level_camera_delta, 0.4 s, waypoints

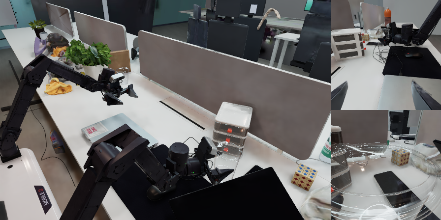R 205 549 543, 97 5 22, 23 -2 -97, 85. L -173 471 866, 76 7 -65, -65 1 -76, 86. Camera 641, 0 52 85, 100 0 0

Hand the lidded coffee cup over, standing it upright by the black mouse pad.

R470500490501500499501 L498506500498500503501
